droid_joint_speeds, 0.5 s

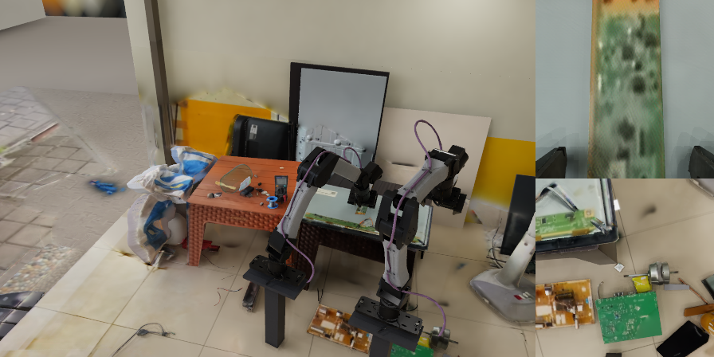R joints -13 74 88 -77 -7 -12, 278 -244 250, 46 2 -89, 2 -100 -1, 90. L joints -19 121 86 -23 -16 -24, 502 76 32, 57 9 -82, 16 -99 1, 60. Camera -1042 -399 1039, 74 45 -49, 52 -85 0

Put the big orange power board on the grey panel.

[0.48, -0.08, -0.81, 0.42, -0.04, -0.19, 0.24, 0.02, -0.12, 0.13, -0.21, 0.03, 0.03, 0.31]
